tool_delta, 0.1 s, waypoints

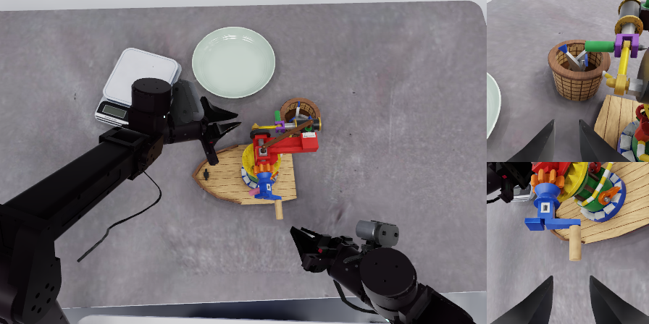R 99 604 71, -61 54 58, 68 73 5, 28. L -20 641 304, 85 42 32, 36 -1 -93, 18. Camera 748, 0 95 32, 100 0 0

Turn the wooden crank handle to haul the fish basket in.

R500500500500500500501 L500500500500500500501
